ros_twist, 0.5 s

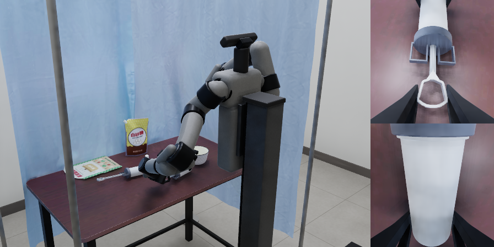R 289 31 30, 1 0 -100, 97 24 1, 43. L 252 185 34, 20 -74 -64, -97 -25 -1, 32. Camera -1088 1148 907, 73 -59 -34, -63 -78 0

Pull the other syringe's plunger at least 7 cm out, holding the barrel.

right_twist: {linear: {x: 0.004, y: -0.001, z: 0.000}, angular: {x: 0.00, y: 0.00, z: 0.00}}
right_gripper: {position: 0.000}
left_twist: {linear: {x: -0.032, y: 0.122, z: 0.006}, angular: {x: 0.00, y: 0.00, z: 0.00}}
left_gripper: {position: 0.000}
